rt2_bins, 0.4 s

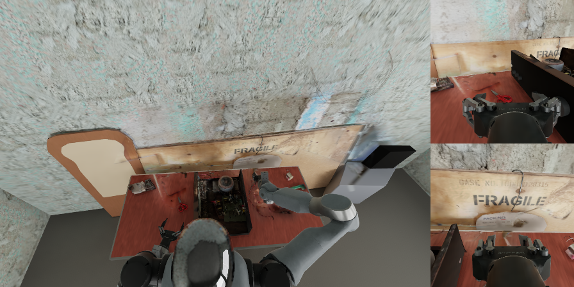R 630 -306 151, 80 -3 -60, 5 -99 12, 53. L 289 214 124, 94 -15 -31, -16 -99 1, 102. Camera -71 -22 1244, 66 2 -75, 5 -100 1

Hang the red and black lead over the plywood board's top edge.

0 93 132 117 133 131 147 137 128 128 128 128 128 128 0
